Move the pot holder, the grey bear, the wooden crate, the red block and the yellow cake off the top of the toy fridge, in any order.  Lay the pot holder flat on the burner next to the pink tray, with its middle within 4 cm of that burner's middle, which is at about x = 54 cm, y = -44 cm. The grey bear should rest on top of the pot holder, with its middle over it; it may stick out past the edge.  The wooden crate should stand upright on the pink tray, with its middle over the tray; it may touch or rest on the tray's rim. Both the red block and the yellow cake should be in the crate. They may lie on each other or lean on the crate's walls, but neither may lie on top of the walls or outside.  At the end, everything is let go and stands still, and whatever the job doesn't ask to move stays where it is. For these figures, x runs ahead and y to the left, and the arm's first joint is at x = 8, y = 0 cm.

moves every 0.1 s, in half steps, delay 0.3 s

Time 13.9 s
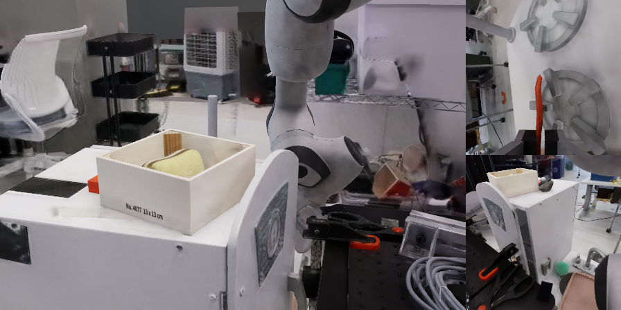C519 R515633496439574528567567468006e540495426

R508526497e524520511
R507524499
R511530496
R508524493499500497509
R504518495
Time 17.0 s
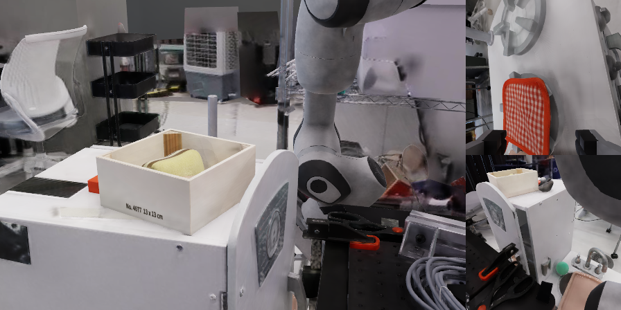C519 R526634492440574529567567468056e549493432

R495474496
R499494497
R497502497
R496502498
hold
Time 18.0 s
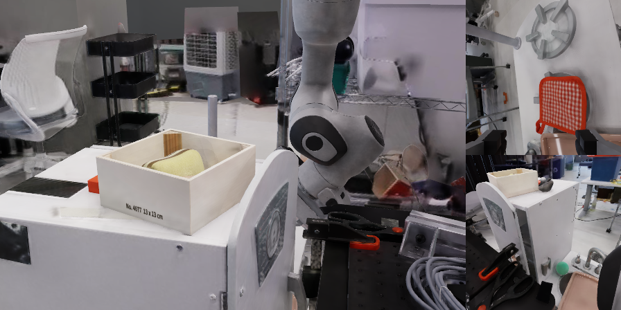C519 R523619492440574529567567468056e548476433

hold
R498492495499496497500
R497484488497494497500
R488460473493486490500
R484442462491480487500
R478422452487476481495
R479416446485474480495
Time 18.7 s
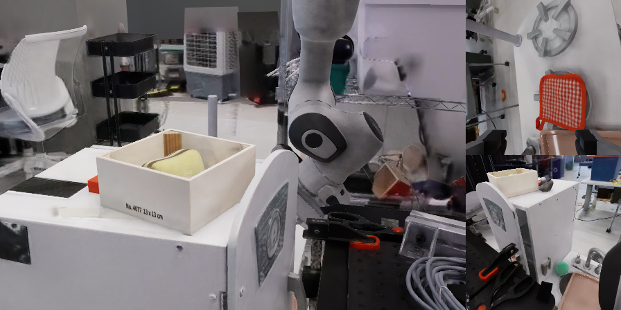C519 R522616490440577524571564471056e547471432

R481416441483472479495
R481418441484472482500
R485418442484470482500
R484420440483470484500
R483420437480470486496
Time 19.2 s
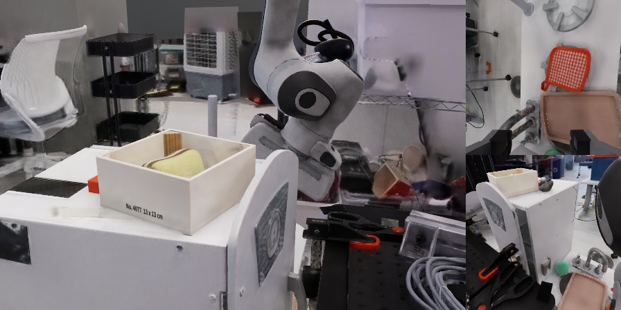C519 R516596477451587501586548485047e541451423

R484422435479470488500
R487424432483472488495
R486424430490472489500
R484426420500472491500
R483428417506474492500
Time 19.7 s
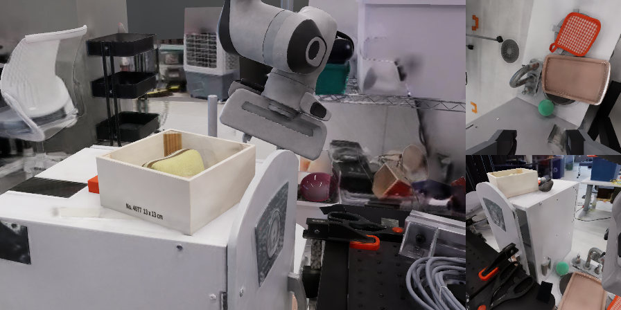C519 R510574460466591475593537507039e540431408

R486430415513476495496
R485432412516474494500
R488440415518474495495
R489446418516474494500
R495456429516474494500
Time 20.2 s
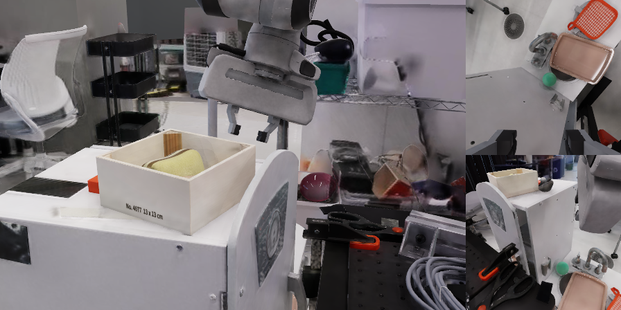C519 R505558441476594476590531531032e544416393

R496460437514474493500
R496464441515474491495
R496466441515474491495
R496468441515474491495
R496468441515474491500
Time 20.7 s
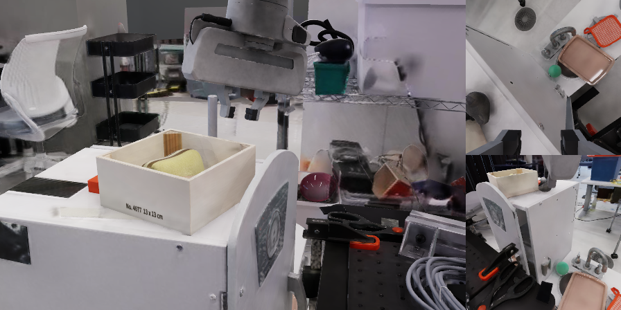C519 R501546423486598485579520557032e554405379

R495474443513474491496
R495480438513474491500
R501492465507486494500
R499500469505490494500
R499506469503488493500
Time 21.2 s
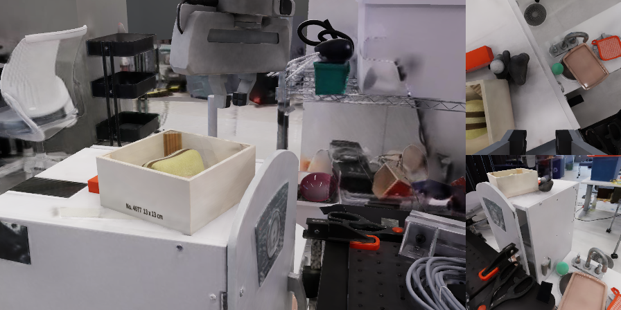C519 R499538408495600495562507578016e562400372

R495506458505488494500
R498504475503496497500
R504506486501498498500
R502508486
R499510478501498498500
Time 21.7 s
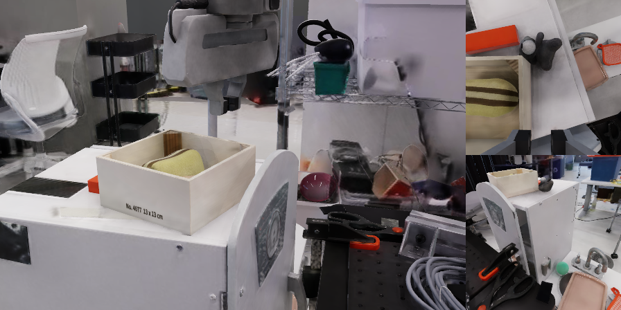C519 R497539400499600500554501584016e564400370

R498510481
R500510485501500498500
R502506490
R502506490
R501508487
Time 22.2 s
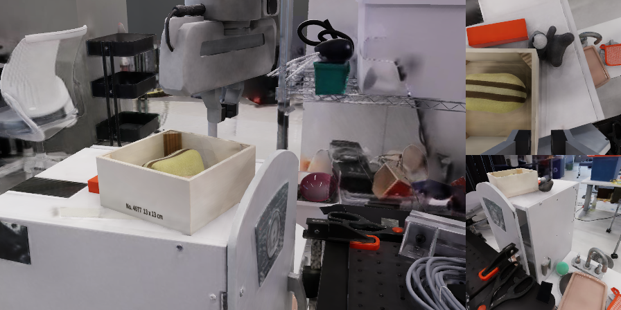C519 R497540396499600500552500585016e562400369

R501510487
R502506492
R503502499
hold
hold
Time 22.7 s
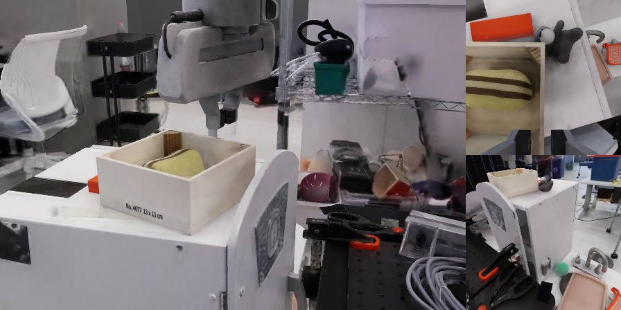C519 R496541394500600500552500585016e561400368

hold
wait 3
R501510498
R501518498
R500536500
R499544502
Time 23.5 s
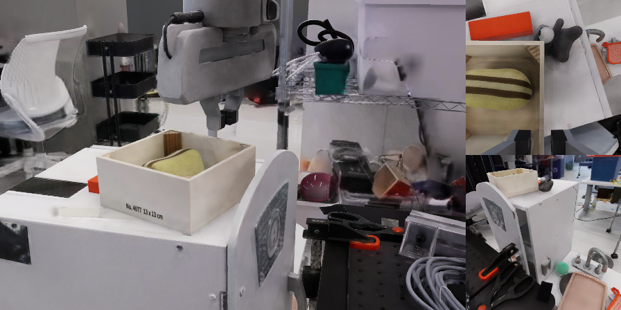C519 R497542394500600500553500585016e559401368

R499538502
R497528501
R497512501500498500484
R497506501500498500484
R497500501500500500493
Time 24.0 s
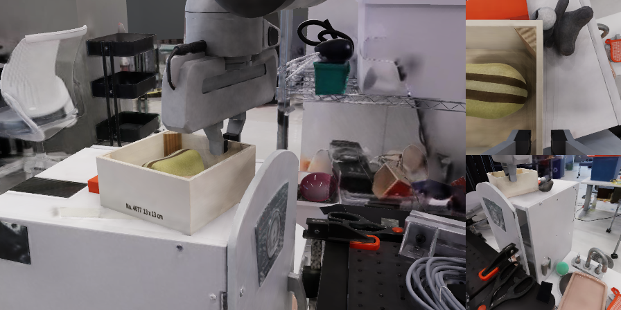C519 R497550394500600500553500585016e552404367

hold
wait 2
R499486502
R500470500
R500442500
R503426497
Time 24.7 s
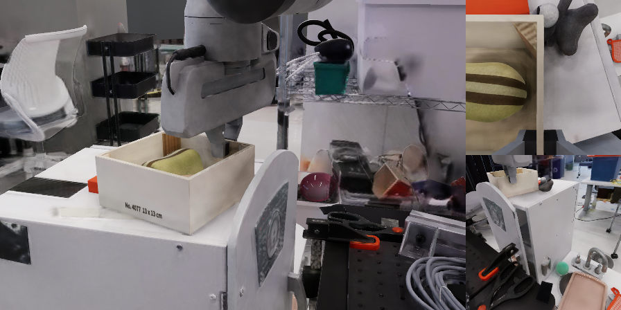C519 R497550394500600500553500585004e554403368

R504436500
R504454500
R502484501
hold
hold
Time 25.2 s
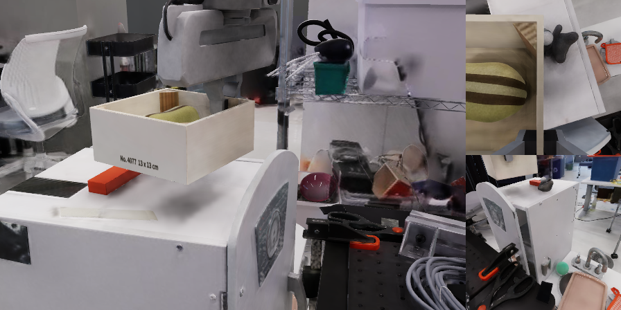C519 R497535394500600500553500585004e567398369

hold
R501502507502498501496
R504502515
R506500534500494500496
R509500548498492499496
R508498563497492501496
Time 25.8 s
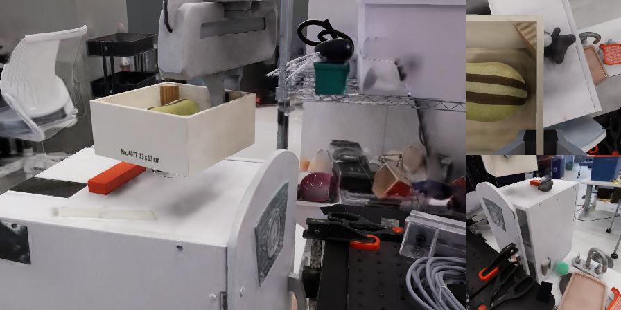C519 R497535395500600501552499585004e569398369

R508500568497490501496
R510500569497488501496
R510500569498488499496
R510498569498490499496
R510498569498490499496
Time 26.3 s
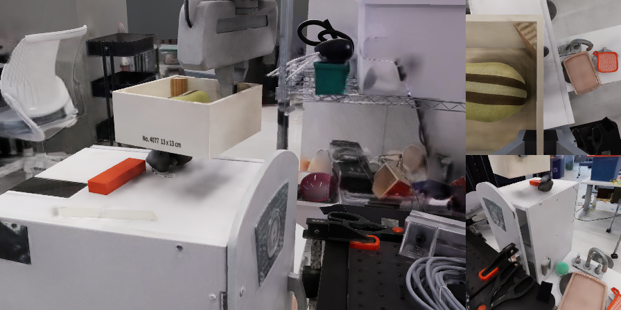C519 R500535411500600499544501590004e567399372

R510500569497490501496
R510502569497490501496
R511504567497490501496
R510504569497488501496
R508506568497488501496
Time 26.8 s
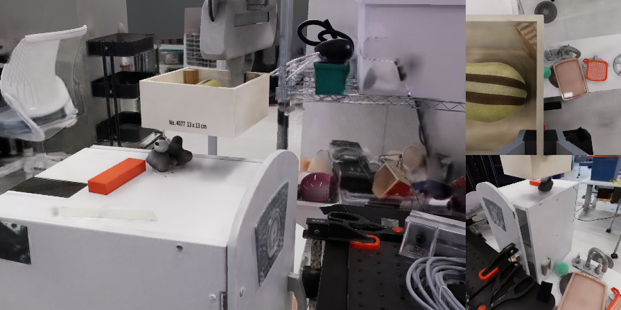C519 R503535428500600498536502593004e563401376

R508510568497490501496
R509514566497490501496
R508518563497490501496
R508522563497490501496
R507528561497490501496
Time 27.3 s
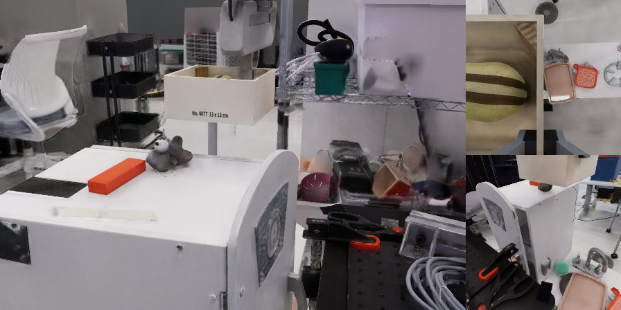C519 R507537446500600497526503596004e556405381

R508536559497488501496
R508540554499488502496
R506546549499490502496
R506550545499490502496
R506558540497490501496
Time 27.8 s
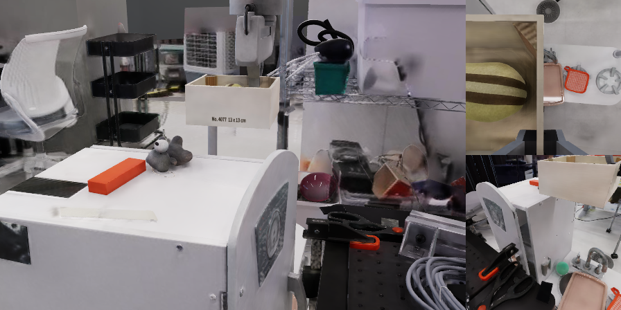C519 R510544462500600496517504599004e548412390

R506560536497492503496
R504564526
R502566521501498503496
R502568514
R501570512e491548544
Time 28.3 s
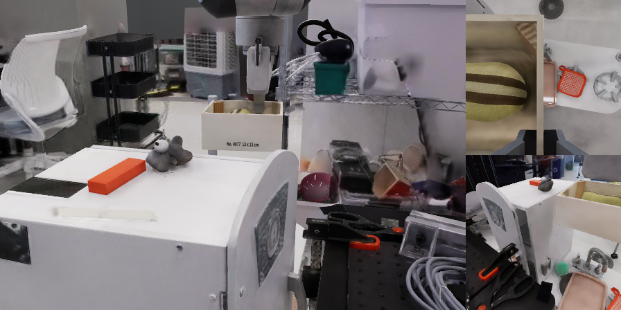C519 R513559471500600494510506599004e541423401

R502568510e497548545
R504568511
R503570508
R498572504
R498572504
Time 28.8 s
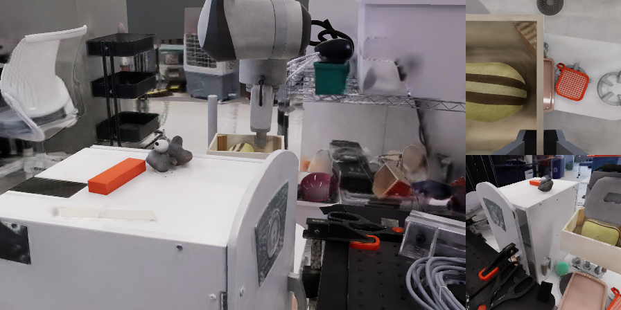C519 R514577474500600495509505599004e538435411

R501570507
R501570507
R500570504
R499570502
R498570504
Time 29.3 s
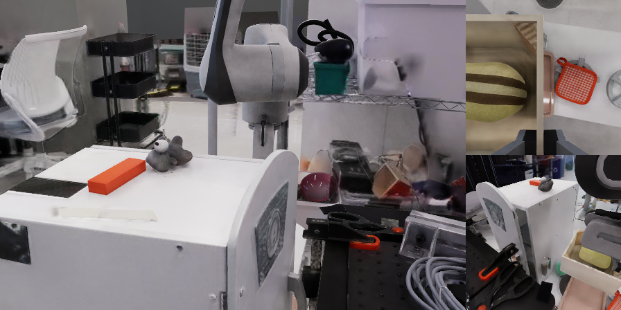C519 R515595475500600495509505599004e536450418

R497570503
R497572501
R497572501
R497570501
R496570500
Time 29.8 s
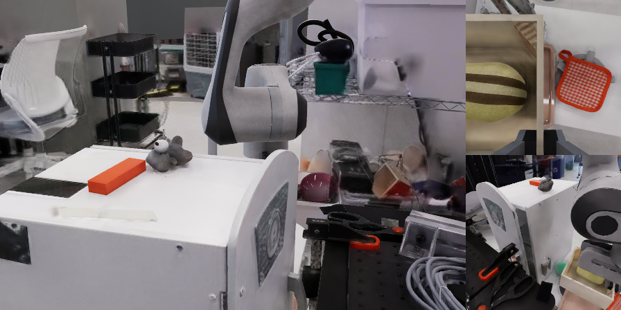C519 R516613475500600494509506599004e535466423

R496570500
R496542500
R497538501
R496534500
R496546498
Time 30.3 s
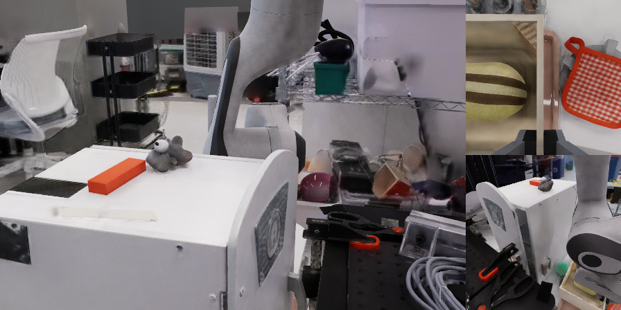C519 R516630474500600495509505599004e535482424

R498532499
R497518503e513518506
R495514502e512516508
R498522499
R500522500
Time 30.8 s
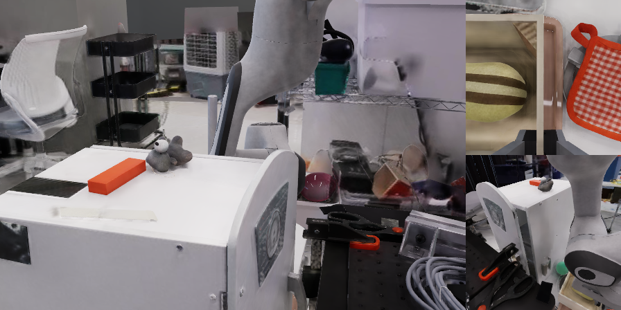C519 R515637474499600495509505599004e536491424

R496516498
R496510500
R498512499
R498514499
R498514499
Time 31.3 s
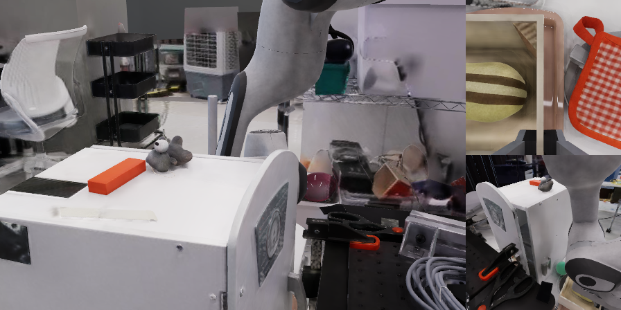C519 R516642474499600495509505599004e538494424

R497508501
hold
hold
hold
hold
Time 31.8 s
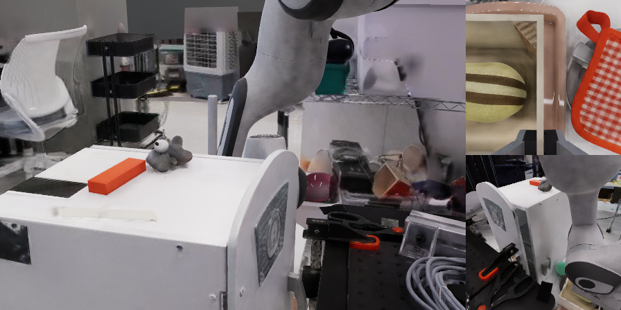C519 R515644474499600494509506599004e538497424

R500502500500500500514
R500500500500500500513
R500500500500500500512
hold
R500472500
R501448498
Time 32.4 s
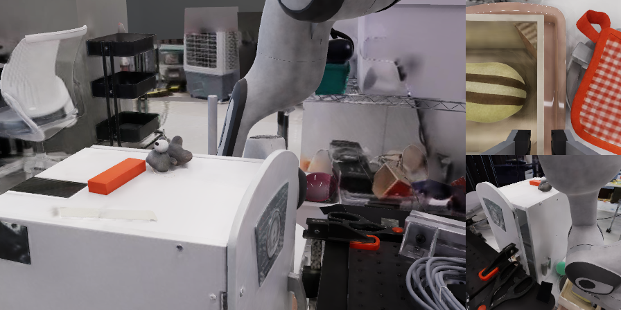C519 R515644474499600495509505599017e538495424

R502406496
R501384494
R503398495
R503424493
R505472494
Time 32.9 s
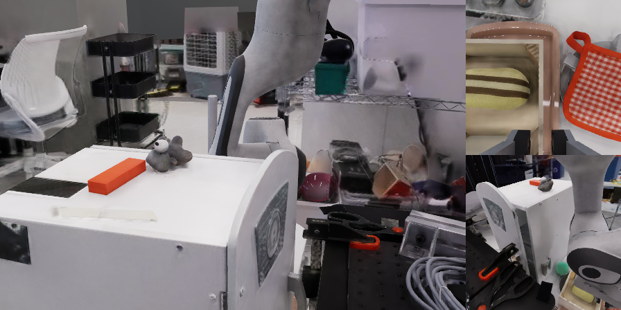C519 R515628475499600495509505599017e537484425

R506494496
hold
hold
hold
hold
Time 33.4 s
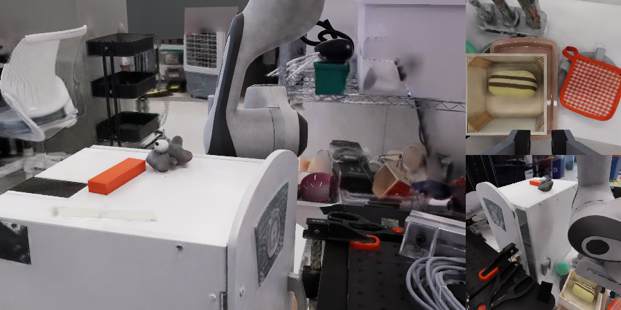C519 R515619474499600495509506599017e536471425

R497488497
R494476495
R485446489500494500500
R481424485501490498500
R477402478503486499500
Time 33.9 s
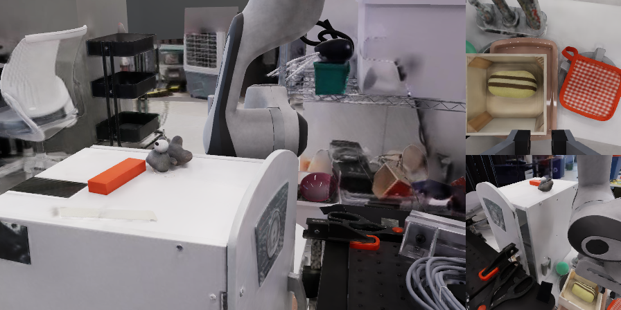C519 R514617474499600495509505599017e536467423

R476394476503482497500
R477392474503478497504
R476392476503478497500
R472394470503478497506
R474398466503478497506
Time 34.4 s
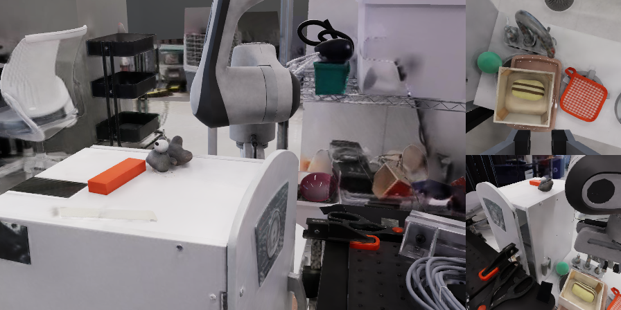C519 R507594470500600498494502600017e534449415

R469404457506478496506
R467406452506478496505
R463416441504478495506e519432439
R461422436503478497505e525438441
R466436436504478495506
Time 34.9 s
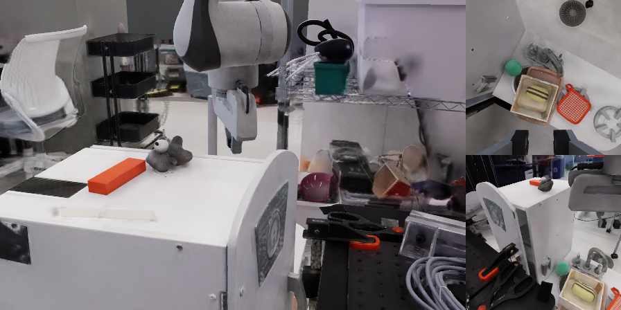C519 R497566459502600503471498596022e536427399

R467446432504478495505
R467460434504478495506
R472468441506478496505
R490484469503488497505
R488486468503488497505
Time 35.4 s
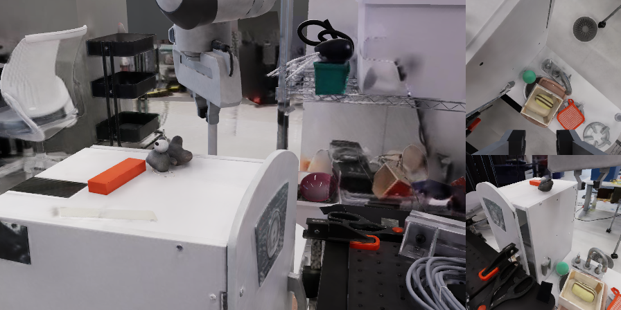C519 R487552444503600506453496588025e539417386

R483484461504482495505
R472478441504478495506
R471478434504478495505
R477482445504478495506
R476482447505478494505
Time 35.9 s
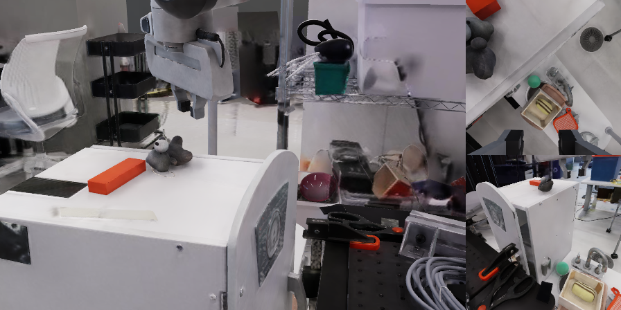C519 R481547432504599510439494579029e541413379

R474482442503478493507
R473482444503478493505
R474482446504478495506
R472484445504478495505
R472488441505478494506
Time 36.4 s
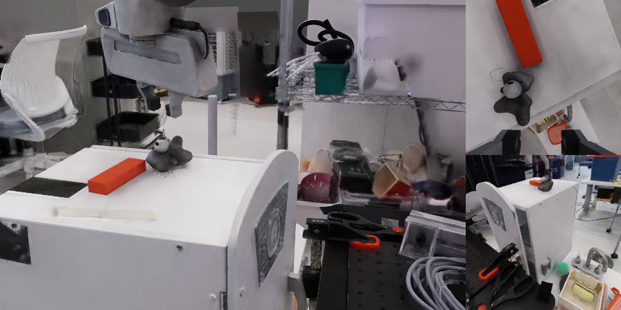C519 R474543417507599514424496564034e542410371

R471492443503480493505
R472502445505480494506
R473512448503478493505
R477526454503482495506e477516494
R479528464502488496505
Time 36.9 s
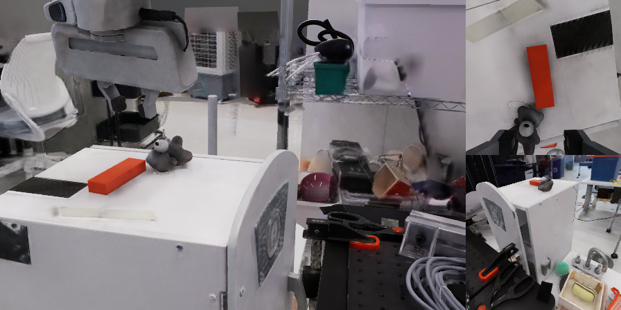C519 R466540402508598519412498548038e541410366

R486524478503492497500
R492512490
R492510488
R495512491
R494518489500498500500
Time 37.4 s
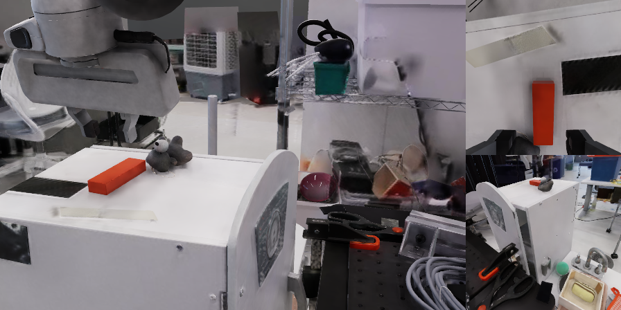C519 R461546393509597522407500538041e537414364

R494516489
R495512491
R496506494
R496508494
R496510494
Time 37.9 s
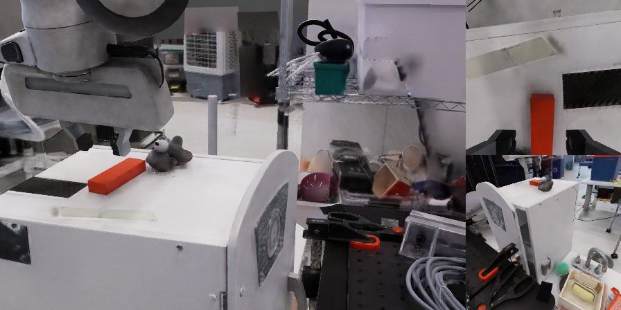C519 R460549391509597522407500537041e535416363

R496512494
R498508495
hold
hold
hold
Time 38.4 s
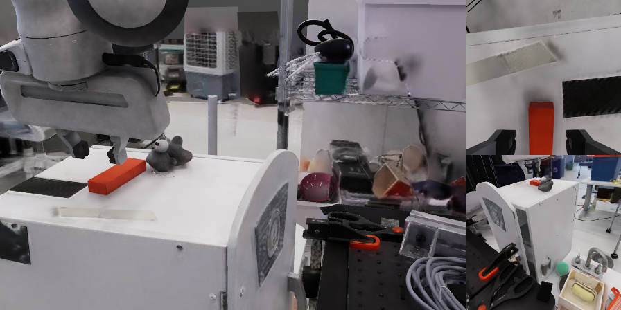C519 R459551390509597522407500537041e533417362

R500508500
R500516500
R500532500
R500542500
R498536499501502498500
R498526499
R496508500500500500495
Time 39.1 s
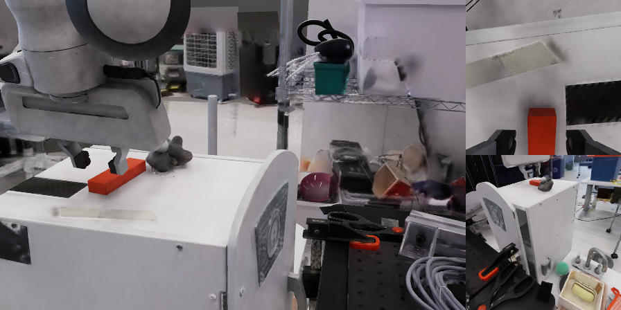C519 R460556390509597522407500537041e531419362

R500502500500500500495
R500500500500500500495
R502500501500500500491
R502500501500500500491
R502500501500500500491
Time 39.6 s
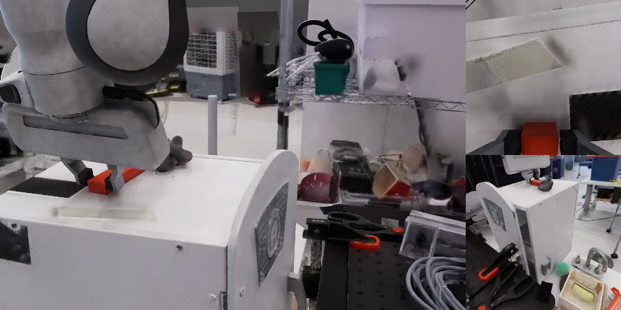C519 R459559389509597522407500537032e528422362

R502500501500500500491
R502500501500500500495
R502500501500500500495
R500488500500500500495
R500474500500500500506
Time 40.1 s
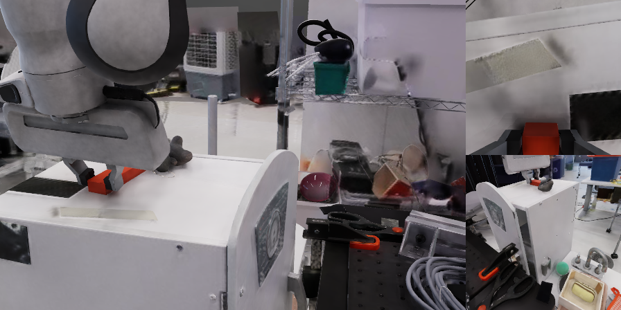C519 R459559390509597522407500538027e528421362

R500448500
R502434501
R503444499
R503460499
R500486500
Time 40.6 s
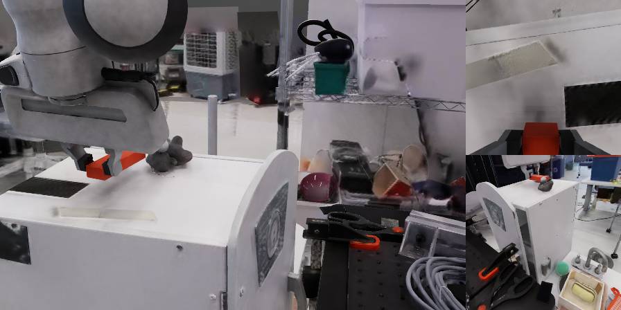C519 R459551390509597522407500538027e532418362

R499496502
hold
hold
hold
hold
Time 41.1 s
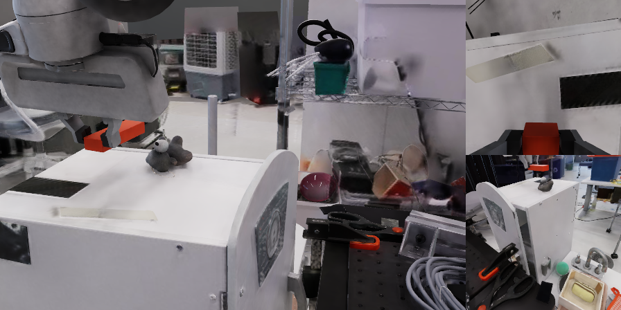C519 R460546390509597522407500538027e537414362

R504500506
R507500514
R517500530
R525498540
R535496553
R537496559
R536496561
R537498559
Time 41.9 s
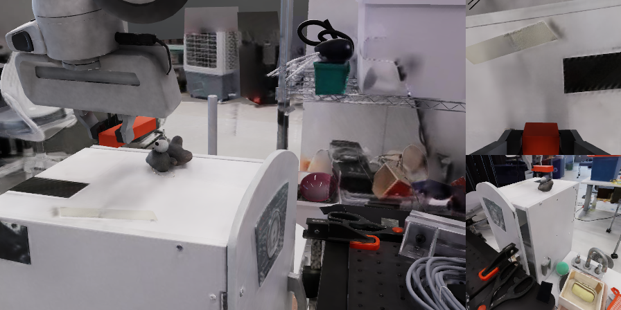C519 R464546398510597523407500538027e538413365

R538496557495498502500
R538498557490496502500
R539496560486496502500
R536498556484496501500
R535498553483494503500
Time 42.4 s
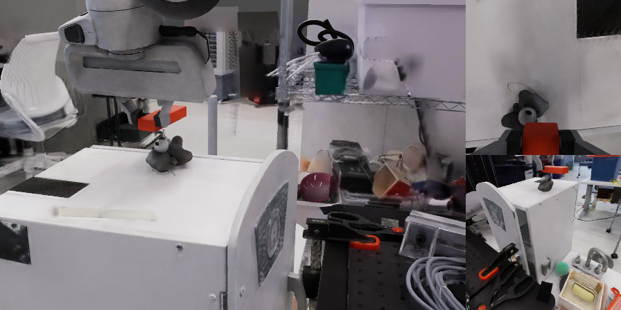C519 R474545414509598520407501536027e541411371

R534498555481494502500
R536498556481494502500
R534498555481494502500
R532500554482496505500
R534504555482496505500
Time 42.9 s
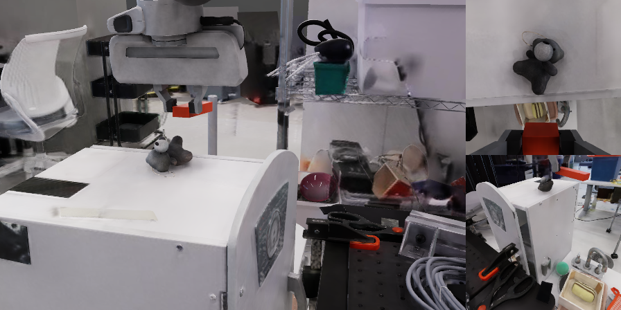C519 R484545430507600506405505532027e546410381

R536508556482494505500
R534510555481494502500
R531514552482494505500
R531518552482494505500
R533530548482494505500
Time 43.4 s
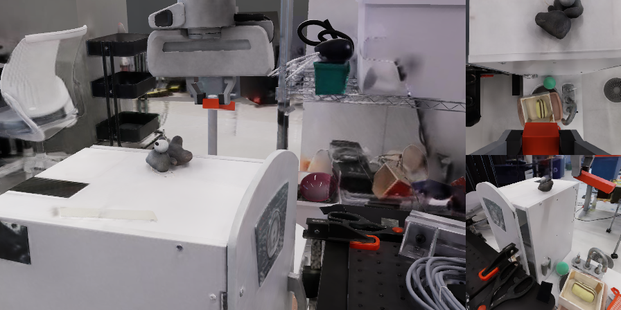C519 R494546444504600492404506526027e549412392

R533536544482494505500
R529544538482496505500
R528548530482496505500
R523556522482494505500
R519560515484494506500
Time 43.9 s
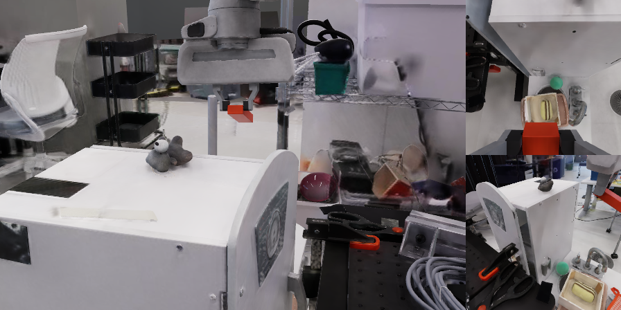C519 R504554456502597477402507520027e550418404

R515564505484496506500e507548556
R513566500483496508500e510550555
R512566497483496508500
R512568497484496506500
R504566491484496506500
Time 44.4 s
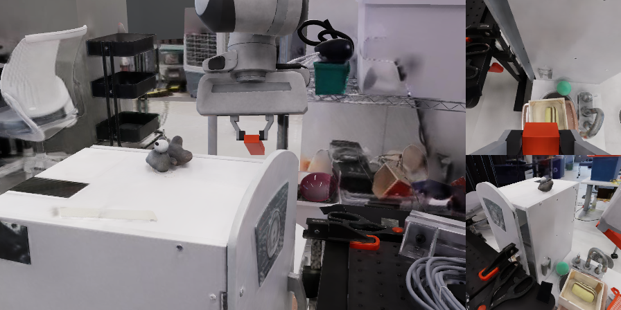C519 R510570459499593463401505515027e550430416

R505566489483496508500
R506566492483496508500
R507568494486496507500
R503568495489498504500
R501568494492498503500
